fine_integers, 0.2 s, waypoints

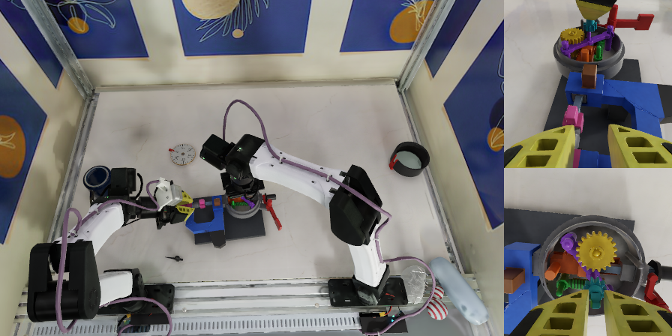R 253 17 131, 19 3 -98, 20 -98 1, 9. L 222 160 113, 20 -88 -43, -97 -23 1, 22. Camera -175 -7 977, 51 0 -86, -3 -100 -1
25349,1688,13062,-31035,-3177,-3053,882,22153,16008,11269,17350,-13629,10873,2158

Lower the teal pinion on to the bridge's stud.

25348,1674,13256,-30954,-3230,-2991,0,22153,16007,11270,17349,-13629,10873,2092
